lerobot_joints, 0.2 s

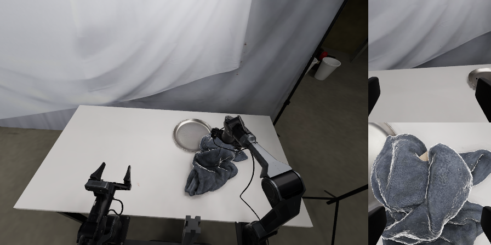R joints 28 99 -82 -13 65 54, 374 -200 182, 31 -9 -95, -45 -89 -6, 100. L joints -7 0 0 -2 6 6, 186 286 233, 100 -6 1, -6 -100 -6, 100. Camera -116 18 894, 65 0 -76, 3 -100 3
{"right_j1.pos": 28.5, "right_j2.pos": 99.0, "right_j3.pos": -82.0, "right_j4.pos": -12.7, "right_j5.pos": 64.9, "right_j6.pos": 54.3, "right_grip.pos": 100, "left_j1.pos": -6.9, "left_j2.pos": -0.3, "left_j3.pos": -0.5, "left_j4.pos": -2.4, "left_j5.pos": 6.0, "left_j6.pos": 6.5, "left_grip.pos": 100}

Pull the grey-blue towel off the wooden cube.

{"right_j1.pos": 27.6, "right_j2.pos": 100.1, "right_j3.pos": -81.1, "right_j4.pos": -12.5, "right_j5.pos": 64.6, "right_j6.pos": 53.9, "right_grip.pos": 100, "left_j1.pos": -6.9, "left_j2.pos": -0.3, "left_j3.pos": -0.5, "left_j4.pos": -2.4, "left_j5.pos": 6.0, "left_j6.pos": 6.5, "left_grip.pos": 100}
